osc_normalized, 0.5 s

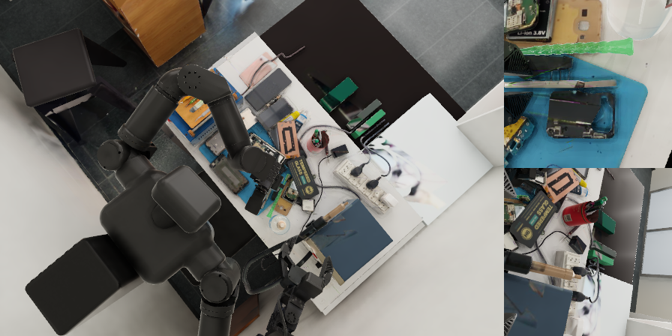R 263 -323 273, 76 25 -60, 30 -95 -2, 103. L 308 -112 21, 7 -13 -99, -38 91 -15, 17. Camera 190 -130 1224, 8 10 -99, 77 -64 0

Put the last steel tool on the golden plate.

[0.000, 0.000, 0.000, 0.000, 0.000, 0.000, -1.00, -0.010, -0.002, -0.033, -0.001, 0.009, 0.002, 0.66]
